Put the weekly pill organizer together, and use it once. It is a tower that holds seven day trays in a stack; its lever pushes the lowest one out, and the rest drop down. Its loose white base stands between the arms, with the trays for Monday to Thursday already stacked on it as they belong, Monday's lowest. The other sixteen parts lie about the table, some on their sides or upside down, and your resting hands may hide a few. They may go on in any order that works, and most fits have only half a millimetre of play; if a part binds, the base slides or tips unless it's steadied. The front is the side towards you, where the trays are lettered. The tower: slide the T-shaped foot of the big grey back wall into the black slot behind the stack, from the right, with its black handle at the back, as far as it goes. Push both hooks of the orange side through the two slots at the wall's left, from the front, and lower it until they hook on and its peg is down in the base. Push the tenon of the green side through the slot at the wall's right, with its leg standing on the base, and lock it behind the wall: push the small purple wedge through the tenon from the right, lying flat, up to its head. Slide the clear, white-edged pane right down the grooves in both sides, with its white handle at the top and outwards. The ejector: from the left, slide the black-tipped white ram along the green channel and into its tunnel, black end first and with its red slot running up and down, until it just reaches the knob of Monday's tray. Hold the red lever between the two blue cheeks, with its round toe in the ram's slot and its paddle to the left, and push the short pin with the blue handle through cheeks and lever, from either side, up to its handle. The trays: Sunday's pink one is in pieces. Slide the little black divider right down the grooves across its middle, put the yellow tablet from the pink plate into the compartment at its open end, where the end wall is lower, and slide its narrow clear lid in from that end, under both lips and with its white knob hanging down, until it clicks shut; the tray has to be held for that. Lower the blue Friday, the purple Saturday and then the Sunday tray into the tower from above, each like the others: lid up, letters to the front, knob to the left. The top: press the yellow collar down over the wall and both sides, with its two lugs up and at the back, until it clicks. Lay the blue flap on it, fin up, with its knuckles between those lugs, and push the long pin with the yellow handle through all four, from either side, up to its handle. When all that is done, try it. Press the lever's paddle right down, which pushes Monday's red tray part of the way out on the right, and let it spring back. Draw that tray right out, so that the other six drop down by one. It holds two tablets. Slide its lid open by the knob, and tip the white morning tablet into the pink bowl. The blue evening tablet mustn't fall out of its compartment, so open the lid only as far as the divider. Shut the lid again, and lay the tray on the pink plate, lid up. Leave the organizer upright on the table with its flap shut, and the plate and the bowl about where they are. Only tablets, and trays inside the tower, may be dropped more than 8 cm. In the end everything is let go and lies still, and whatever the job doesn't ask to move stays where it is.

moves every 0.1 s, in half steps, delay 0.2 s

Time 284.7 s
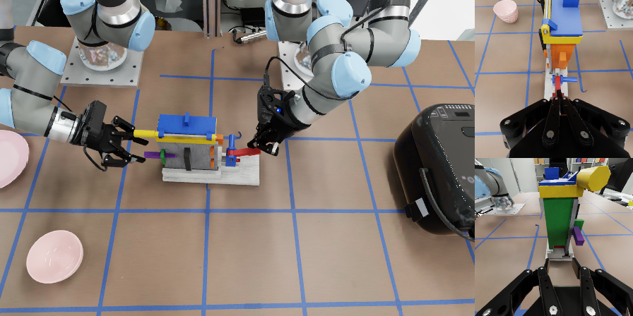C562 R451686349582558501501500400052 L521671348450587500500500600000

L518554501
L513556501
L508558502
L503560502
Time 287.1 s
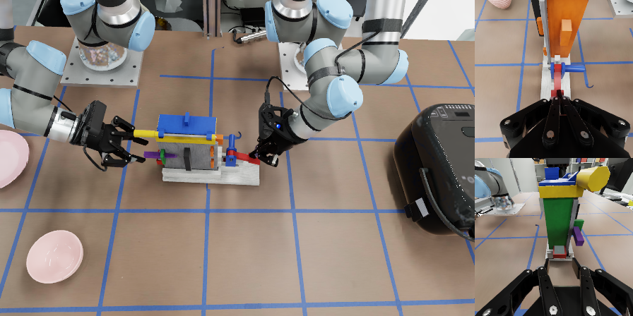C562 R451686349582558501501500400052 L523684349450587501500499600000

L472410496
L472422496
L475434495
L483452497
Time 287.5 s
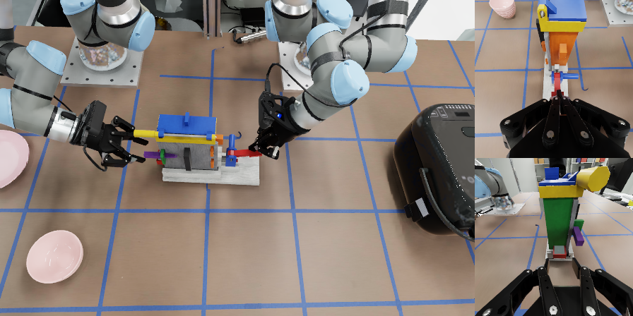C562 R451686349582558501501500400052 L521674349450587501500499600000

L490468497
L495480497
L497488496
L500492496
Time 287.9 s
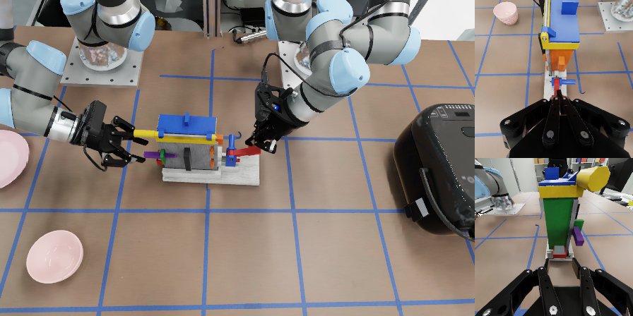C562 R451686349582558501501500400052 L519668349450587501500499600000

L500494496
L499496497
hold
hold
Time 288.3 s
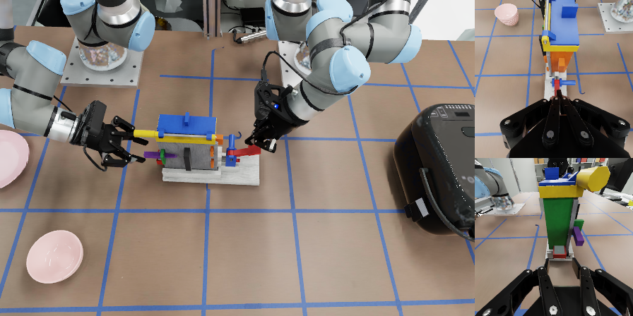C562 R451686349582558501501500400052 L519667348450587500500499600000

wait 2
R512510500
R525518500500502500500
R538528501
R546534503
R546532503
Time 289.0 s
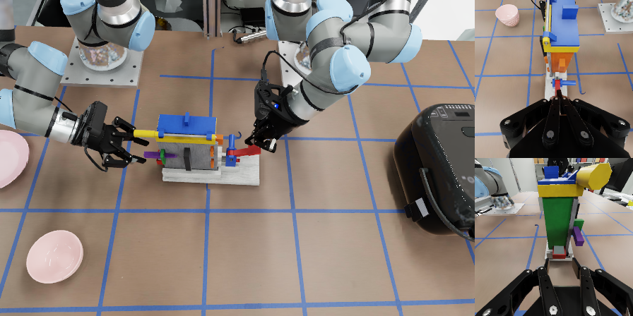C562 R452686349581558500500500400052 L518666348450587500500500600000

R542530503
R533524502
R527518501
R518512501
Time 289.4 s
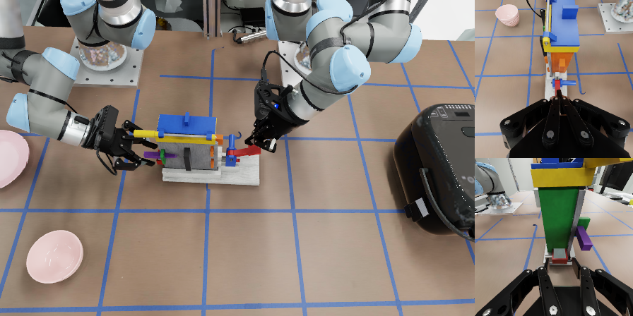C562 R457690349581558500500500400052 L518667348450587500500500600000

R512508502
R508506502501500498460
R503504502501500498460
R502502501501500498460
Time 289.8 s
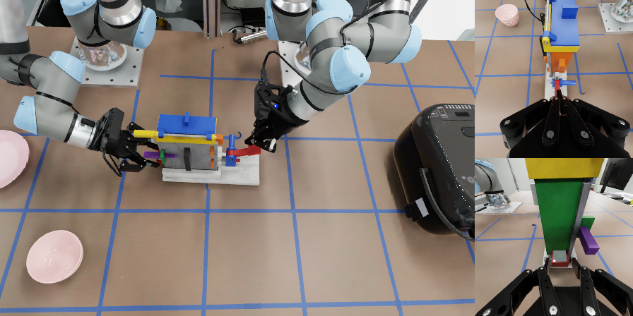C562 R460692349581558500500500400052 L518667348450587500500500600000

hold
R501502503500500500460
R501500503500500500463
R499500502500500500463
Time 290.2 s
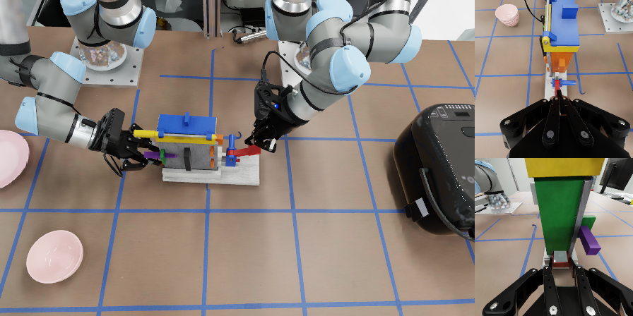C562 R460692349582557500500500400037 L518667348450587500500500600000

R499500502500500500463
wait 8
R491500500
R479500500
R466500499
R453498499
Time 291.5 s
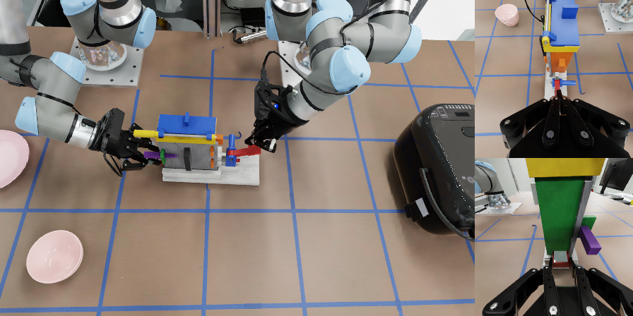C562 R460692349582557500500500400037 L518667348450587500500499600000

R441498499
R435498498
R430498498
R428498498
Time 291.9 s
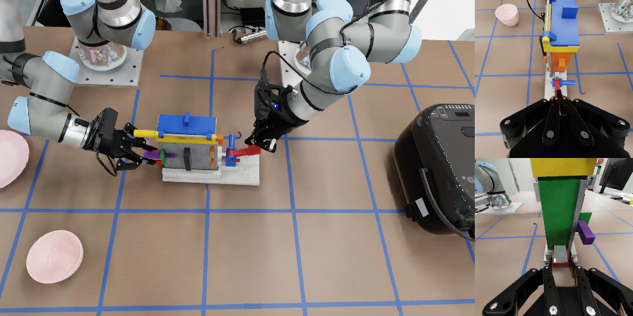C562 R455692349582557500500500400037 L518667348450587500500499600000

R428498498
R428498498
R425496499
R421496497
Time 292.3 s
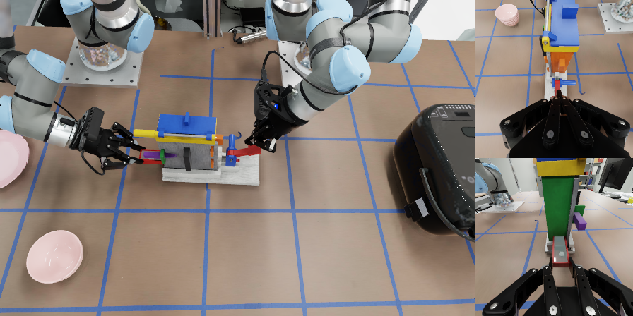C562 R447692350582557500500501400037 L518667348450587500500499600000

R428494498
R433492497
R451492498
R467494498
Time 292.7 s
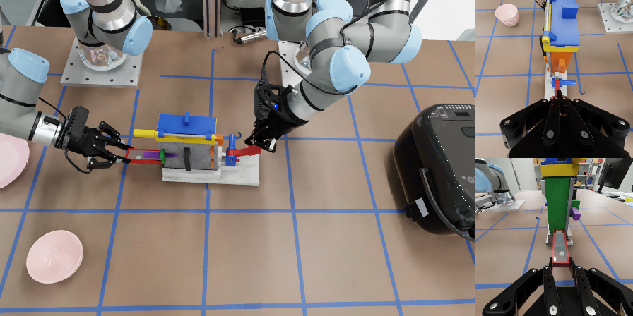C562 R438692350582557500500501400037 L518667348450587500500499600000

R481496496
R490496497
R495498497
R497498498
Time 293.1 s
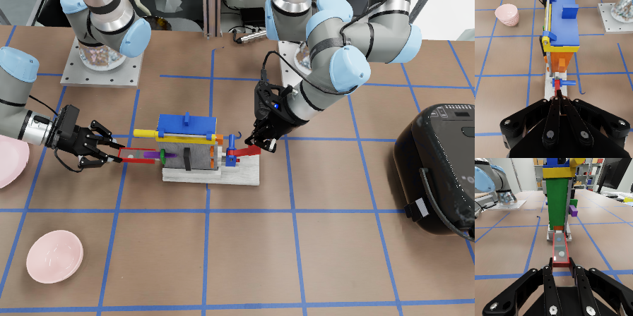C562 R434691350582557500500501400037 L518667348450587500500499600000

R497498496
hold
hold
hold
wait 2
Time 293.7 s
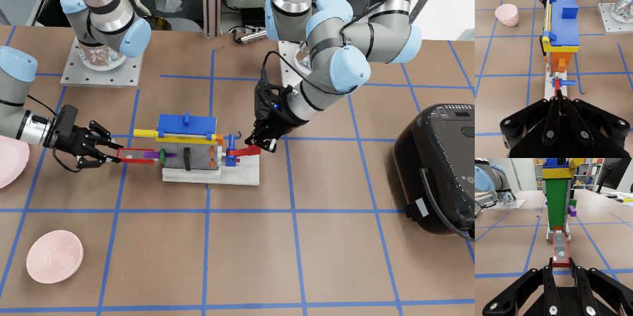C562 R433691349582557500500500400037 L518667348450587500500500600000

R502494480 L497500477499500502534
R501488457 L492502457500500504534
R503474412500496500490 L483504412500498509534
R503462376 L472508374499498513534
R503452339500494500490 L443508349500496516524
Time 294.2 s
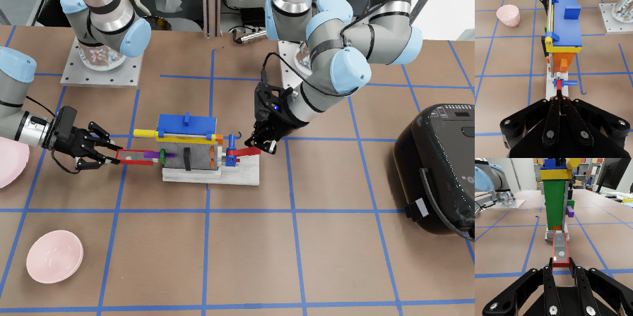C562 R433690347582558500500500400037 L518667346450586500500500600005

R503444314500494500490 L418510335499496518508
R504442305500494500490 L380510346500496516500
R505442303503494499490 L352510360499496513500
R506448322 L329510375500496512500
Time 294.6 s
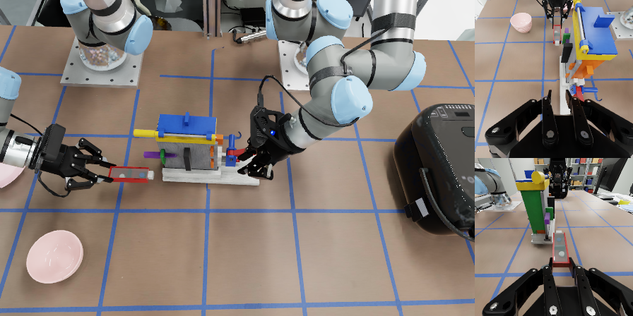C562 R433685329582558501502500400037 L512667329445583499498500600034

R507454341503496499490 L314508387500496512500
R505464377 L313508395501498510500
R504472403 L316508404501498510500
R503484437 L334508416500498509500
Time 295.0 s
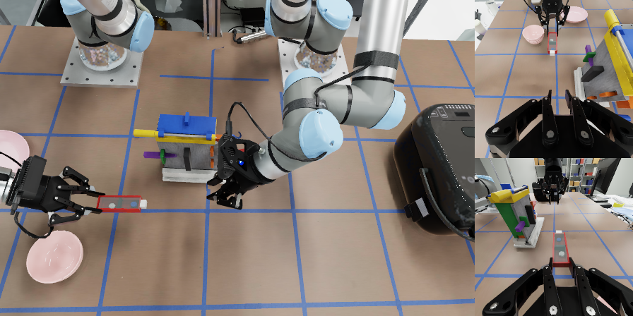C562 R433678307582558503504500400037 L494668313440580498496500600033

R502492464 L353506427501498507500
R502496480 L385506443501498507500
R502500492 L412506457
L442504472
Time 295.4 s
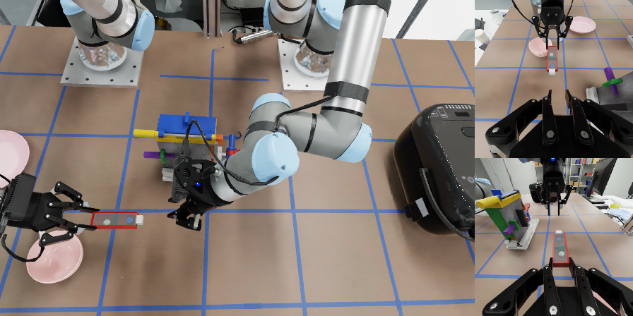C562 R433675298582558504505500400037 L473668302437578497496500600033

L465504485
L480504491
L490504497
L494504499
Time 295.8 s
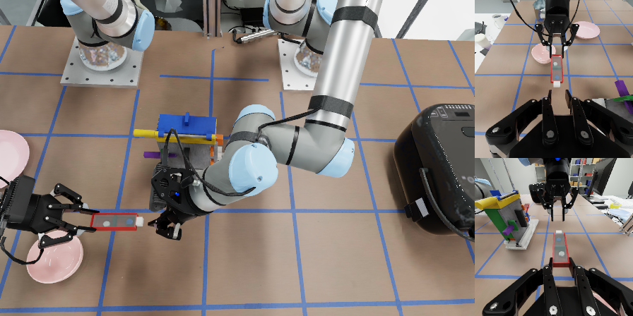C562 R433675297582558504505501400037 L465669298436577497495500600033

L497504501
hold
hold
hold
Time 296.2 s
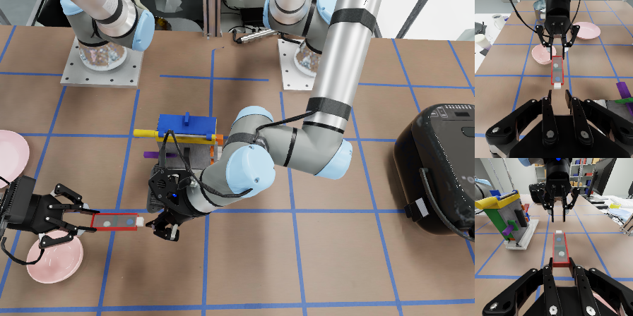C562 R433676297582557504505501400037 L464669298436577497495500600033

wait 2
L489514499
L477528496
L468538496
L463542496501502498500
L468538496
L476530498
L483520497
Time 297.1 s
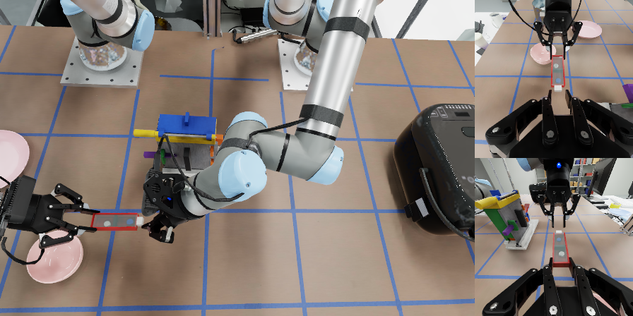C562 R434676297582557504505501400037 L461673298436577498495499600033

L490512497
L495506497500500500466
L498502499500500500466
L500500500500500500466
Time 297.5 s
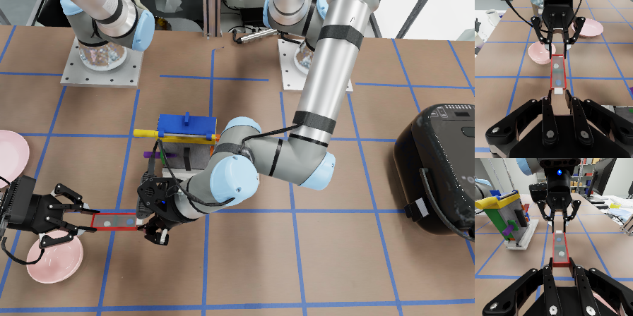C562 R434676297582557504505501400037 L458676297436577498496499600033

L500500500
L500500500500500500476
L501500498500500500482
L501500498500500500482
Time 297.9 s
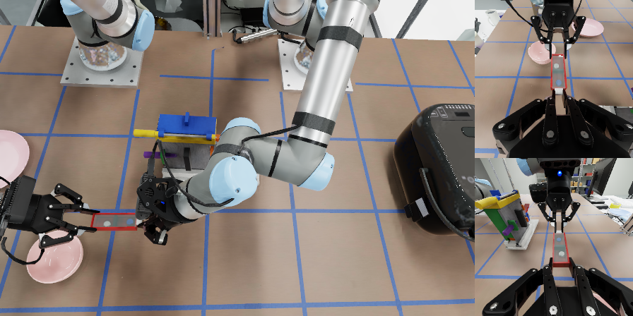C562 R433676297582557504505501400037 L458676297436577498496499600018

L500500500500500500482
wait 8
L504500500
L512500500
L518500501
L527500501
L536498502
L543498501
L547498501
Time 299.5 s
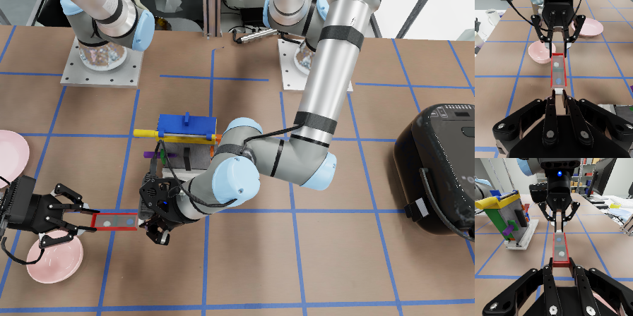C562 R433676297582557504505501400037 L460677297436577498496499600018

L549498502
L547498501
L545498502
L532498500
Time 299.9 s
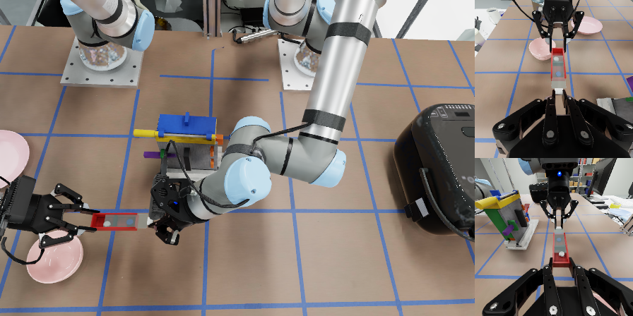C562 R433676297582557504505501400037 L465677298436577498496499600018

L522498501
L513498501
L507498499
L504498500
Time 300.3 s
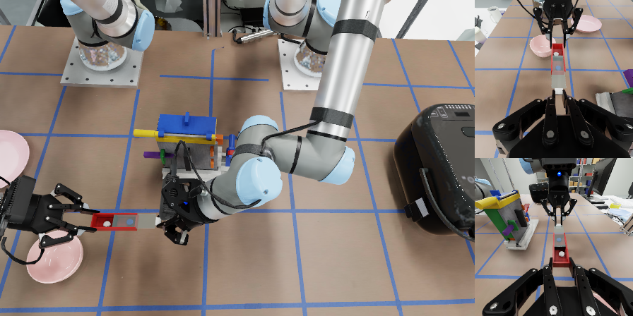C562 R433676297582558504505501400037 L469677298436577498496499600018

hold
hold
L500498500500500500514
L500498500500500500514
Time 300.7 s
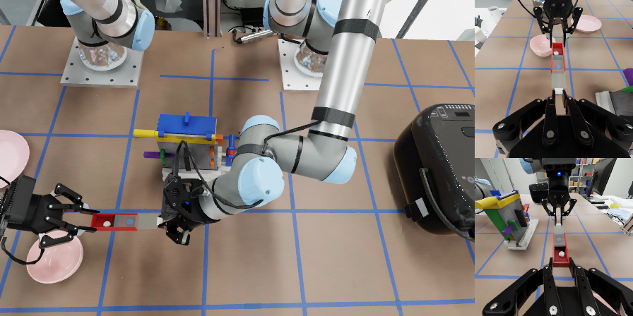C562 R433675297582557504505501400037 L470677298436577498496499600018

L500498500500500500514
L500498500500500500514
L498498499500500500513
hold
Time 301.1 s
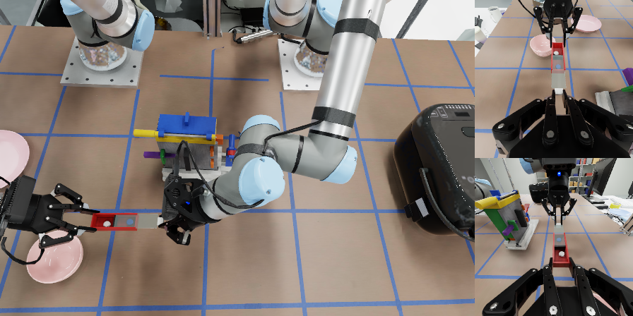C562 R433675297582557504505501400037 L470676298436577498496499600025

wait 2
L509488500
L520476502
L535460503
L546448503
R485496494514510496490 L548458504497498501500
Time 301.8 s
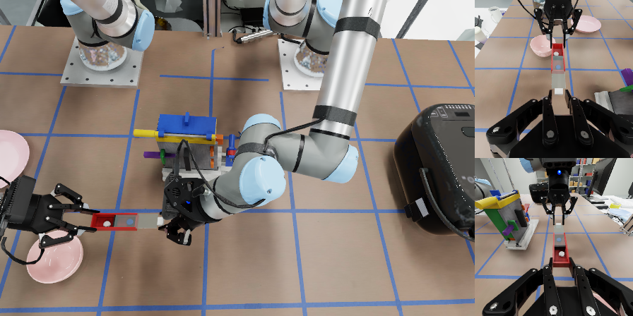C562 R433675297582557504505501400037 L471675298436577498496499600031

R470492488527522492490 L547470506
R437484474559544485490 L536484506
R411480462584564476490 L524492506
R388474451612578469490 L514498503
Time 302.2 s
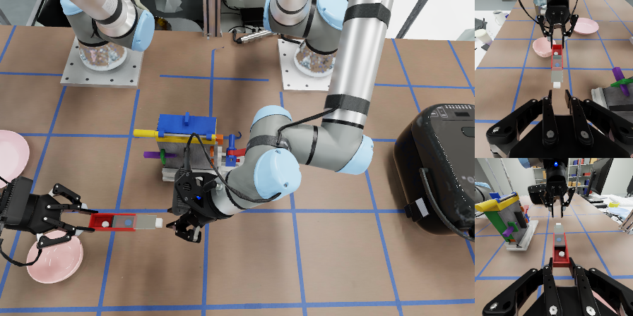C562 R432675297583556504501505400037 L476670298436577497495500600031

R369470443631586463490 L508500502
R367468444644584459490
R367468444651580456490
R398472457652566457490
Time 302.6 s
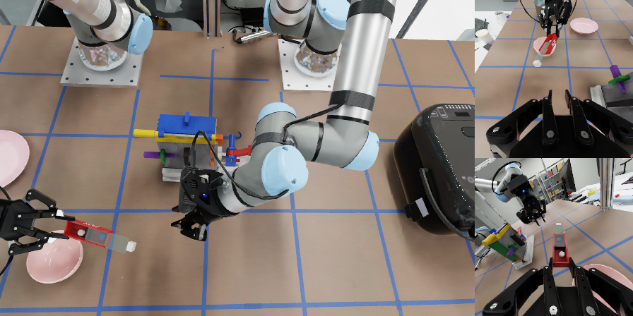C562 R420672292589546500476546415037 L478669298436577497495500600031

R426478468651552456490
R456484480640538459490
R476488489629530462490
R488492493613524467490
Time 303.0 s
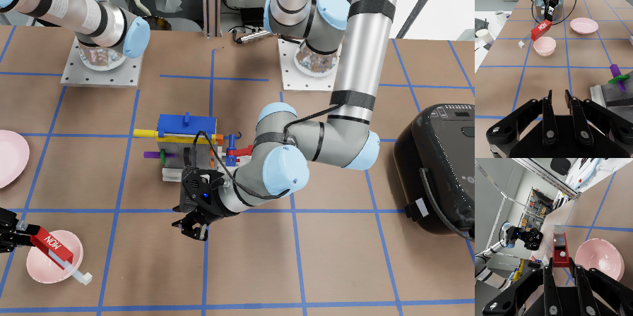C562 R407669286595530496470590468037 L478669298436577497495500600031

R495494497600522469490
R497494496586522473490
R499496497578522475490
R499496497568522476490
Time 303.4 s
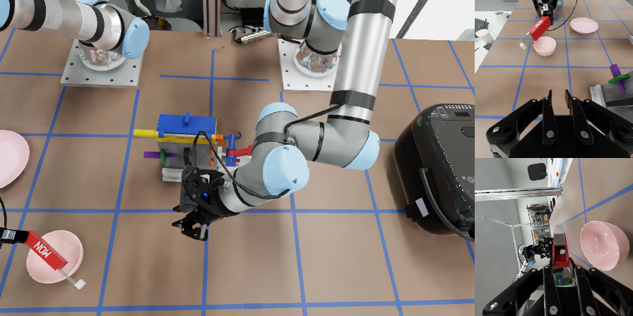C562 R405667285598517497484597518037 L478669298436577497495500600031

R501498498563522478490
R501500498556520478490
R501500498551520478490
R500500500548520479490
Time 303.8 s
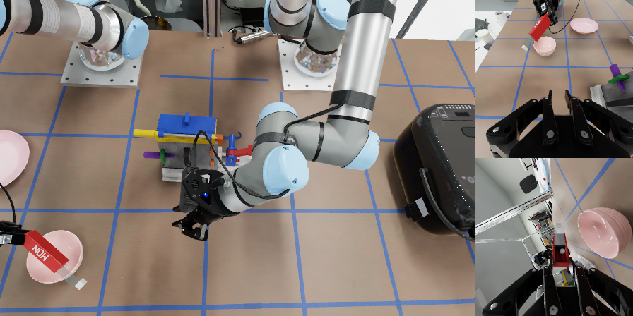C562 R405666285599509492496588547037 L478669298436577497495500600031

R500500500547520478490
R500502500543518481490
R500502500540516481490
R500502500530512487490
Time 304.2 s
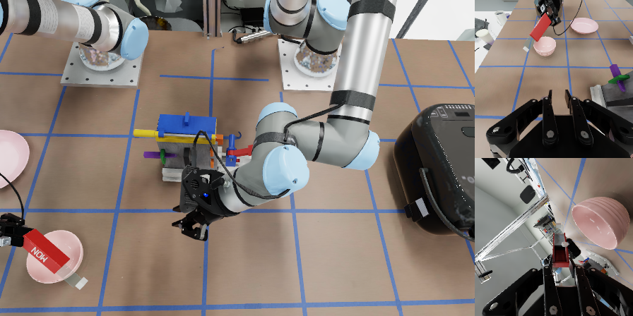C562 R405666285599503485508577563037 L478669298436577497495500600031

R500502500521508491490
R500502500512506495490
R500502500506504497490
hold
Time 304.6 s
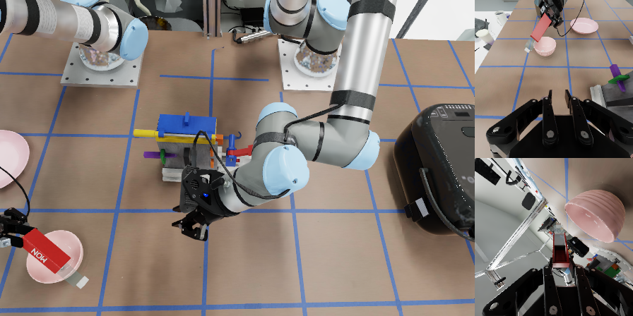C562 R405666285598499480516567573037 L478669298436577497495500600031

hold
hold
hold
hold
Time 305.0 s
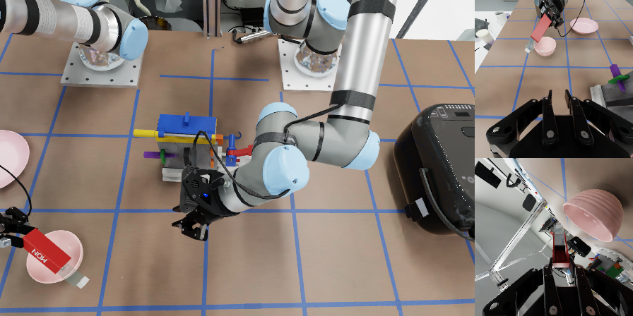C562 R405666285598498478517565574037 L478669298436577497495500600031

hold
R500500500484492507490 L491500500
R500500500469486515490 L481500501
R498502499436472528490 L482500499
R500504500407462540490 L485500498
R499508502379456549490 L491500500
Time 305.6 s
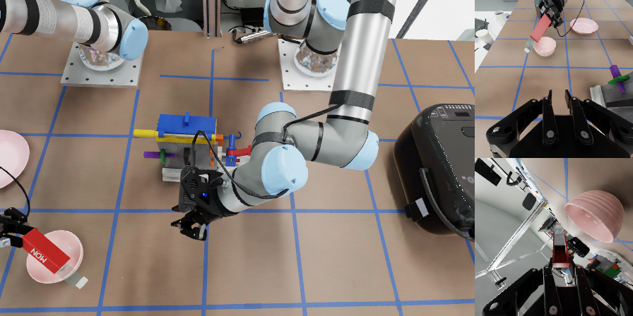C562 R405666285598500480514570570037 L477669299436577497495500600031

R497512501356454552490 L496500500
R502512501341458555490
R503512502333462558490
R532518513331456552490
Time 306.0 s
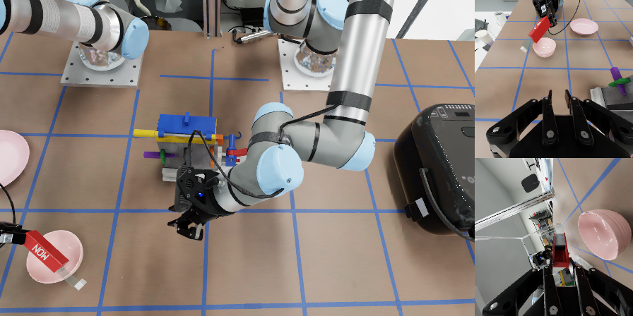C562 R405667285599512494490594532037 L476669299436577497495500600031

R558522523334450551490
R588526535339438545490
R610528545347428545490
R619530550358422540490
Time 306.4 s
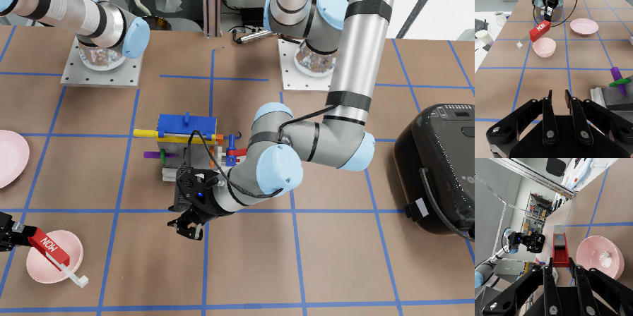C562 R408669286595531496469587461037 L476669299436577497495500600031

R620530551367420538490
R609528547386424532490
R597524540403432526490
R576520531425444520490
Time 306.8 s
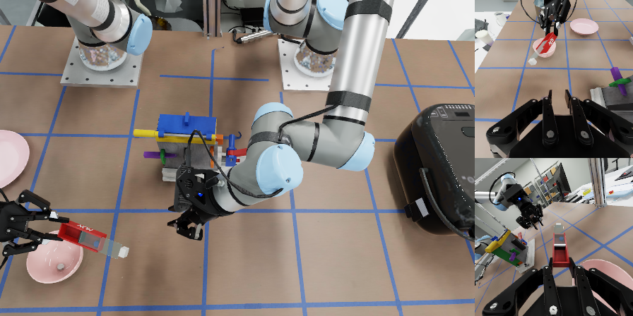C562 R421672292588547500478542412037 L476669299436577497495500600031

R558516523444456514490
R539510517463470509490
R524506511478482506490
R513504505489490503490
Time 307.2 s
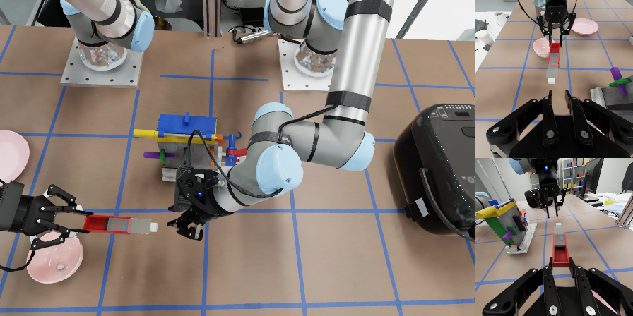C562 R431675296583555504499507400037 L476669299436577497495500600031

R507502504495496502490
R503502502
hold
hold
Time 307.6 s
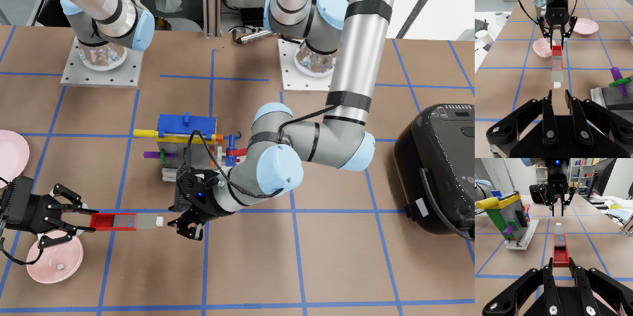C562 R433675297582557504505501400037 L476669299436577497495500600031

hold
hold
hold
L488514498500500500506
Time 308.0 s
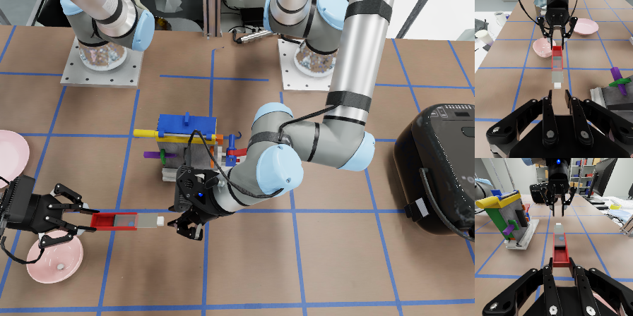C562 R433675297582557504505500400037 L476669299436577497495500600031

L476528498500500500506
L467540498500500500506
L461544496500502500506
L465538497
L472530496
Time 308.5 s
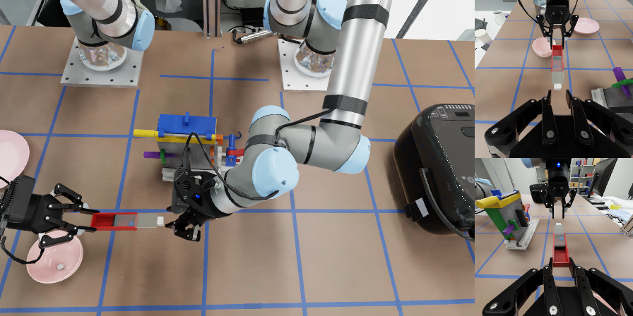C562 R433675297582557504505500400037 L474672298436577497495500600036

L481520496498500499494
L488512498498500499494
L494508499498500499462
L496504500500500500462
